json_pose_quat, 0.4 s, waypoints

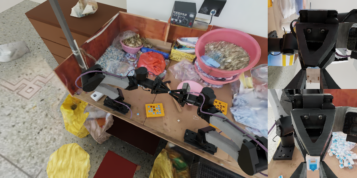R 121 -25 239, 0 100 -9, 100 0 -1, 12. L 123 3 242, 1 -100 -2, 1 -2 100, 13. Camera -353 0 928, 49 23 -84, 43 -90 0
{"right": {"position": [0.121, -0.025, 0.239], "rotation": [0.477, -0.525, -0.520, -0.476], "gripper": 0.012}, "left": {"position": [0.123, 0.003, 0.242], "rotation": [0.702, 0.713, 0.007, -0.002], "gripper": 0.013}}

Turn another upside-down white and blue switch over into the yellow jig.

{"right": {"rotation": [0.477, -0.526, -0.520, -0.475], "gripper": 0.007}, "left": {"position": [0.123, 0.003, 0.243], "rotation": [0.704, 0.711, 0.005, 0.000], "gripper": 0.024}}
